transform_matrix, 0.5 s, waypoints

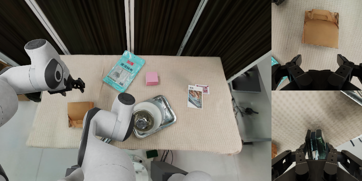R 251 114 48, -32 26 -91, -62 -79 -1, 44. L 435 327 150, -17 -5 -98, -27 96 0, 85. Camera 182 -13 877, 37 2 -93, 6 -100 1
right matrix: 0.719 -0.618 -0.318 0.251 -0.561 -0.786 0.261 0.114 -0.411 -0.009 -0.911 0.048; gripper: 0.044
left matrix: -0.949 -0.268 -0.169 0.435 -0.263 0.964 -0.051 0.327 0.176 -0.004 -0.984 0.150; gripper: 0.085

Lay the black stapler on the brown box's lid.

right matrix: 0.455 -0.865 -0.213 0.310 -0.782 -0.502 0.368 0.130 -0.426 -0.001 -0.905 0.145; gripper: 0.004
left matrix: -0.590 -0.796 -0.134 0.410 -0.751 0.602 -0.271 0.288 0.296 -0.059 -0.953 0.184
